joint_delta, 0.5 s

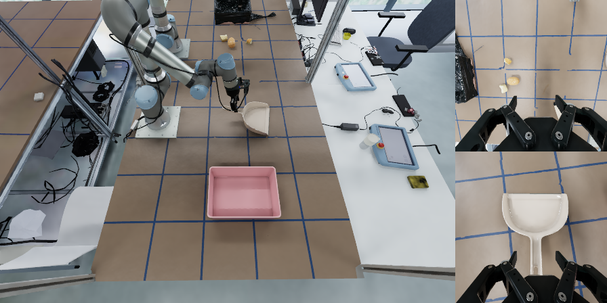R joints 78 -87 128 -142 -89 -4, 489 -336 108, 20 -2 -98, -14 -99 -1, 87. L joints -90 -92 -85 -93 92 -2, 510 252 359, 0 3 -100, 2 -100 -3, 88. Camera 439 -1131 998, -1 48 -88, 100 0 -1

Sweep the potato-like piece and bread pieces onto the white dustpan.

R499498502498501499500 L440513441546499419500
